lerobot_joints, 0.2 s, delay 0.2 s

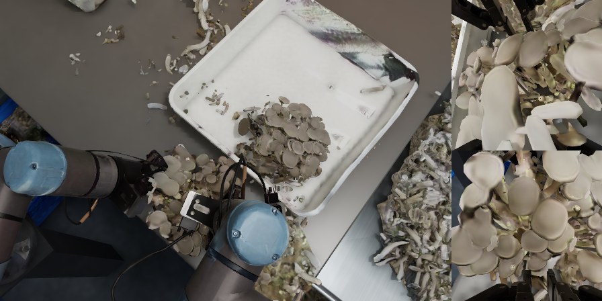R joints 105 -82 126 -139 -74 83, 389 16 74, 1 29 -96, 91 39 13, 21. L joints 36 -102 158 -174 -78 -144, 355 147 72, 44 -22 -87, -90 -12 -42, 22. Camera 328 -80 808, 22 25 -94, 72 -69 -1
{"right_j1.pos": 105.1, "right_j2.pos": -82.3, "right_j3.pos": 126.3, "right_j4.pos": -139.1, "right_j5.pos": -73.7, "right_j6.pos": 82.5, "right_grip.pos": 24, "left_j1.pos": 36.3, "left_j2.pos": -101.6, "left_j3.pos": 158.1, "left_j4.pos": -173.7, "left_j5.pos": -77.5, "left_j6.pos": -143.8, "left_grip.pos": 25}

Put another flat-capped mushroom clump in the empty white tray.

{"right_j1.pos": 105.4, "right_j2.pos": -83.0, "right_j3.pos": 125.7, "right_j4.pos": -137.9, "right_j5.pos": -73.6, "right_j6.pos": 82.8, "right_grip.pos": 24, "left_j1.pos": 35.9, "left_j2.pos": -103.4, "left_j3.pos": 157.4, "left_j4.pos": -171.0, "left_j5.pos": -77.4, "left_j6.pos": -144.1, "left_grip.pos": 24}
